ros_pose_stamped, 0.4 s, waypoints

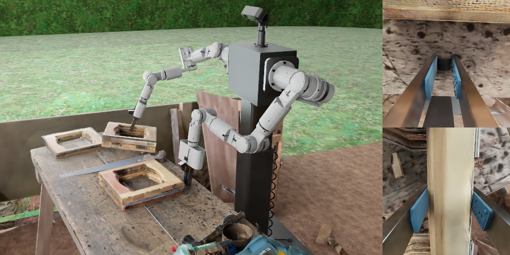R 475 -657 49, 42 -4 -91, -27 -96 -8, 45. L 370 46 14, 16 4 -99, 21 -98 0, 19. Camera 944 1679 913, -32 -88 -34, -94 34 0
right_pose: {position: {x: 0.4745, y: -0.6567, z: 0.0485}, orientation: {x: -0.966, y: 0.142, z: -0.216, w: 0.010}}
right_gripper: {position: 0.0448}
left_pose: {position: {x: 0.3697, y: 0.0457, z: 0.0136}, orientation: {x: -0.991, y: -0.104, z: -0.080, w: 0.011}}
left_gripper: {position: 0.0191}

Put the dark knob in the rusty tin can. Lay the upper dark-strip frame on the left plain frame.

right_pose: {position: {x: 0.4745, y: -0.6567, z: 0.0485}, orientation: {x: -0.966, y: 0.141, z: -0.217, w: 0.010}}
right_gripper: {position: 0.0000}
left_pose: {position: {x: 0.3688, y: 0.0456, z: 0.0232}, orientation: {x: -0.991, y: -0.104, z: -0.079, w: 0.011}}
left_gripper: {position: 0.0000}
